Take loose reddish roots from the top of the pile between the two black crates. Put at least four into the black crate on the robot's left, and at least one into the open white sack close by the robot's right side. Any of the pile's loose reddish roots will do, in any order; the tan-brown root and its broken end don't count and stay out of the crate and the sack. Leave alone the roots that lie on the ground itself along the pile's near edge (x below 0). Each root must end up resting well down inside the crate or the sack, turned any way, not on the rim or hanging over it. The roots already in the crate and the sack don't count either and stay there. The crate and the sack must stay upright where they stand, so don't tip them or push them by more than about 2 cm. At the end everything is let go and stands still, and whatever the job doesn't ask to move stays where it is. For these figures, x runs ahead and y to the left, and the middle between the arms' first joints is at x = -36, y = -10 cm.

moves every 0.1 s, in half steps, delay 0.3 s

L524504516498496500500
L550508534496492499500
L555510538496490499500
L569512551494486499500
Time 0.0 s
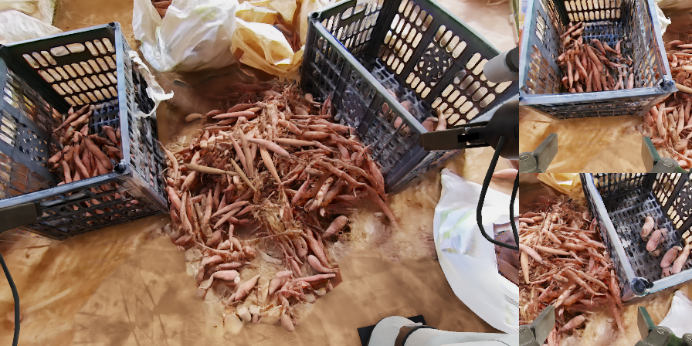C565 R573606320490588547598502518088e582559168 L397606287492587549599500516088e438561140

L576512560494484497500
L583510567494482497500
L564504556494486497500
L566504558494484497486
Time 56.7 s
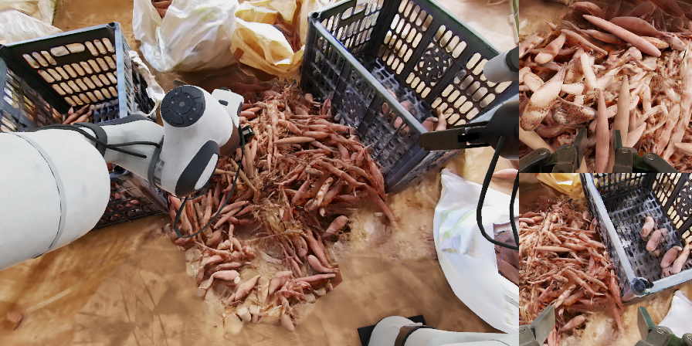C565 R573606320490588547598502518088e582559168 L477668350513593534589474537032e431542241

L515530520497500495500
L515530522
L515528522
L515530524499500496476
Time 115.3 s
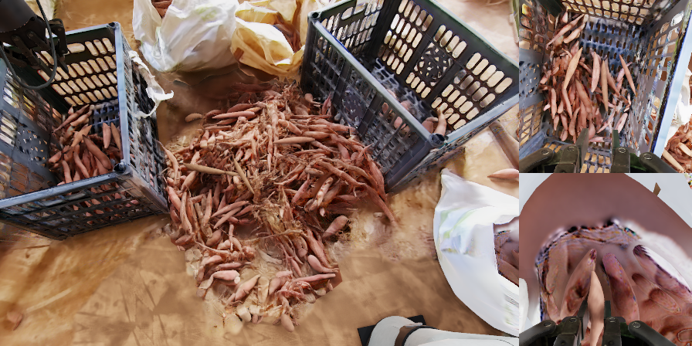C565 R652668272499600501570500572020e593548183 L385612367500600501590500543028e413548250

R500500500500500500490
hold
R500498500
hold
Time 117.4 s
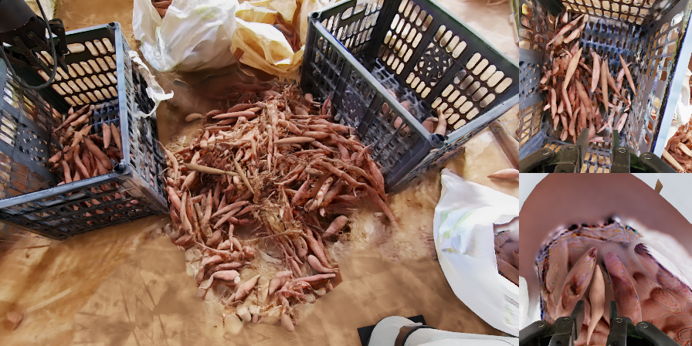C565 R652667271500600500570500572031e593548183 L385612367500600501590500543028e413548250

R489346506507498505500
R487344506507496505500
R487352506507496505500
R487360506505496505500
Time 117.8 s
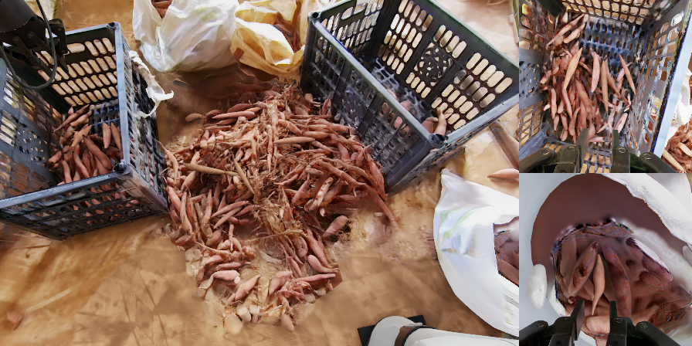C565 R653651271501600498571501570031e588550178 L385612367500600501590500543028e413548250

R487378506503496505500
R487394508503494505500
R487428508501494504500
R484458510501494504500
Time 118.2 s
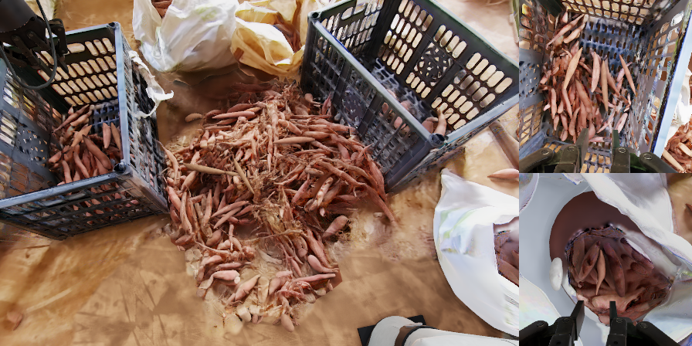C565 R653630271501600500571499570031e585553174 L385612367500600501590500543028e413548250

R484480512501494504500
R482490511501494506500
R482490511501494506500
R482490511501494506500
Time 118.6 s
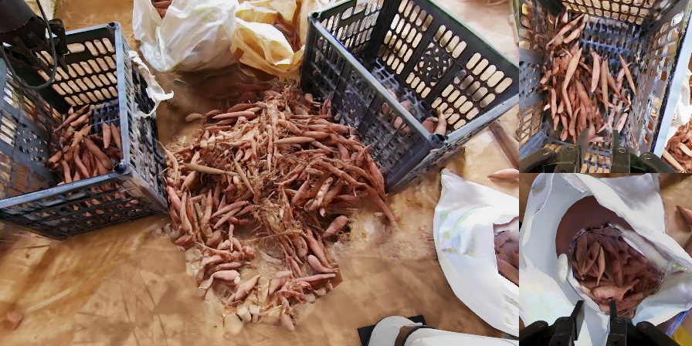C565 R654620271501600500572499570031e584553174 L385612367500600501590500543028e413548250

R486490512501496504500
R490492511
R495494507
hold
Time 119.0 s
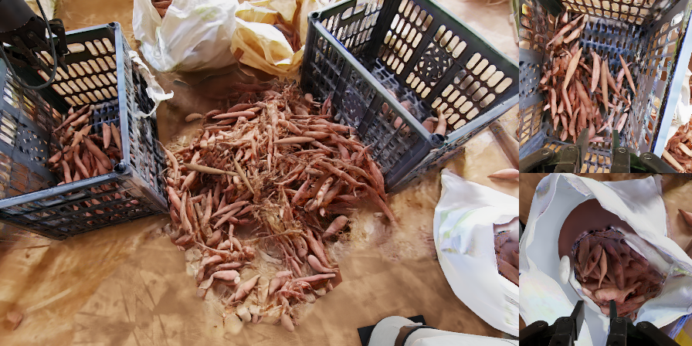C565 R653620271499600501571500571031e584553174 L385612367500600501590500543028e413548250

hold
hold
hold
hold
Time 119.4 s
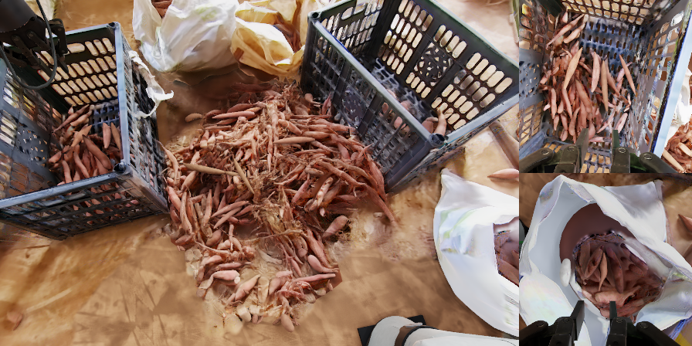C565 R652618272499600501570500572031e585553174 L385612367500600501590500543028e413548250

hold
hold
hold
hold
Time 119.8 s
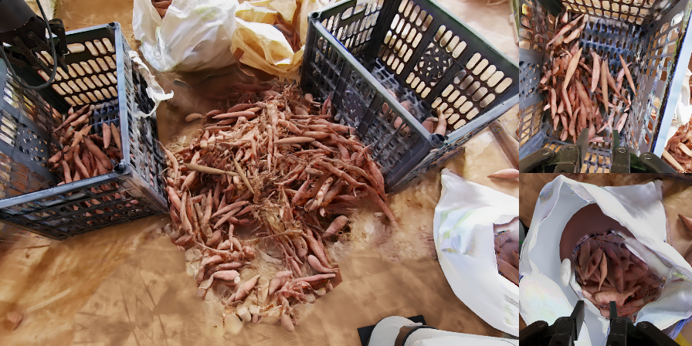C565 R652618272499600501570500572031e585553174 L385612367500600501590500543028e413548250

hold
hold
hold
hold
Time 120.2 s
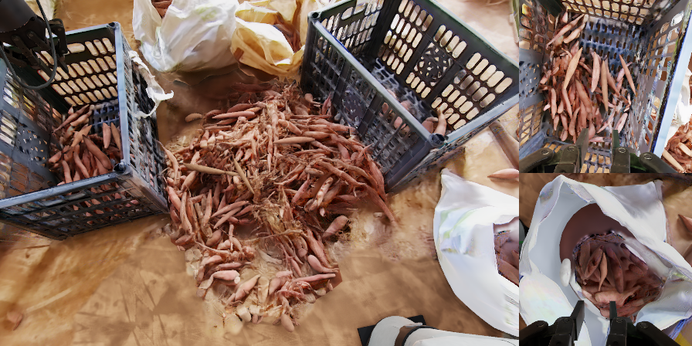C565 R652618272499600501570500572031e585553174 L385612367500600501590500543028e413548250

hold
hold
hold
hold
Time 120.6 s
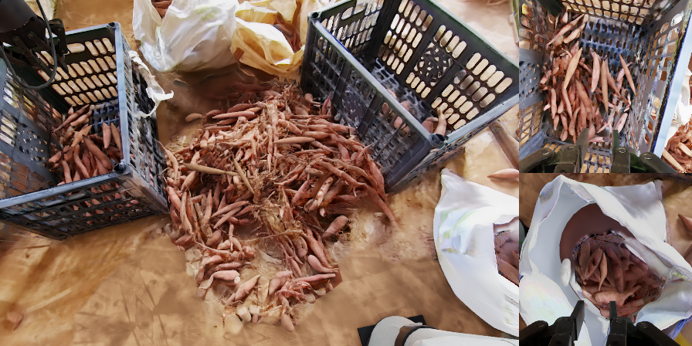C565 R652618272499600501570500572031e585553174 L385612367500600501590500543028e413548250

done
